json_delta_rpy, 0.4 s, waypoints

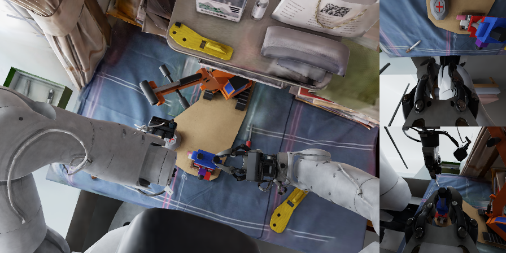R 298 -46 271, -15 98 -11, 99 15 1, 18. L 236 100 222, 0 0 -100, 0 -100 0, 28. Camera 218 8 1192, 16 4 -99, 27 -96 0

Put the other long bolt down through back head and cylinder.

{"right": {"position": {"x": -0.6, "y": 0.6, "z": -28.9}, "rotation": {"roll": 0.2, "pitch": 0.0, "yaw": 0.1}, "grip": 0.00}, "left": {"position": {"x": 0.1, "y": 0.1, "z": 0.0}, "rotation": {"roll": 0.5, "pitch": -0.1, "yaw": -0.5}, "grip": 0.23}}
